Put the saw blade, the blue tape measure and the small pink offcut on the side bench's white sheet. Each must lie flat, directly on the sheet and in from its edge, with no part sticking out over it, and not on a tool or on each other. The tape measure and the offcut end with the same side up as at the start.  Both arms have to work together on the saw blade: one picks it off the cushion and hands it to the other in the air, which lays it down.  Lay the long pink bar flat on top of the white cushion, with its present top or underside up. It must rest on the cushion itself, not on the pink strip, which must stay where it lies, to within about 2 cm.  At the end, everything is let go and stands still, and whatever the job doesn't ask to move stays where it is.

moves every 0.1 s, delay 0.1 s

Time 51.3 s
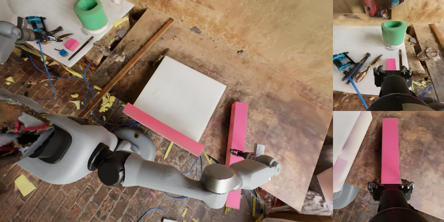C575 R621756244505598521598499478101e541635217 L298732452527579555589500455080e281648324

R501511501
R500511501
R500507500
R500506500
R500507501
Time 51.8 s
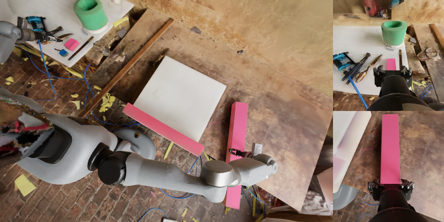C575 R622760245505598520597499478101e542638220 L298732452527579555589500455080e281648324

R500508501
R500508501
R500506500
R500503500
hold
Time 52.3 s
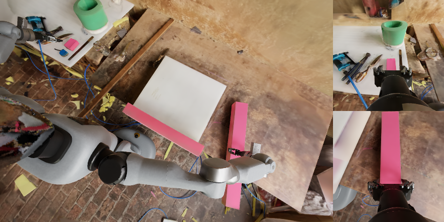C575 R622763246505598520598499478101e542640222 L298732452527579555589500455080e281648324

hold
hold
hold
R500500500500500501460
R500500500500500501460
R500500499500500500460
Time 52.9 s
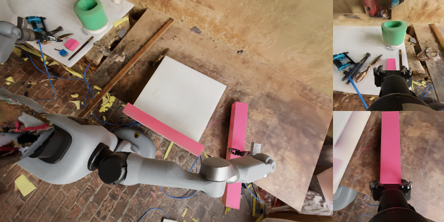C575 R622763246505598520597500478088e542641223 L298732452527579555589500455080e281648324

R499501499500500500460
R499501500500500500460
R499501500500500500460
R499501499500500500460
R498488501
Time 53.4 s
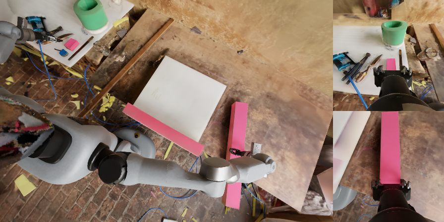C575 R622763246505598520598500478083e542639221 L298732452527579555589500455080e281648324

R498475502
R491460513501499500490
R482453522501498500490
R475451533503497500490
R471453536503496500490
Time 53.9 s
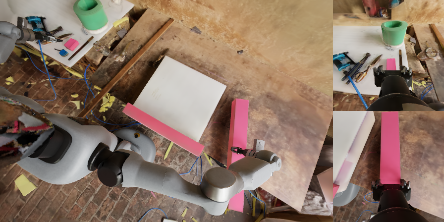C575 R616745251505598518598498480082e539627213 L298732452527579555589500455080e281648324

R471464533502495501490
R473472531501494501490
R475481527500493500490
R476485526500493500490e494476508
R475489525500493500490e495477512
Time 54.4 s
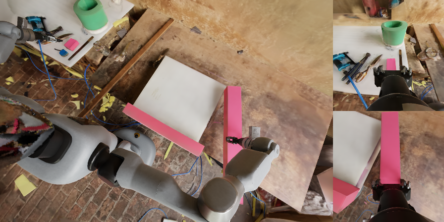C575 R604732264503598521599499489082e535616208 L298732452527579555589500455080e281648324

R476491524500492500490
R473494525500492500490
R474495527500492500490
R473496528500491500490e497485517
R474498527500491500490e497485519
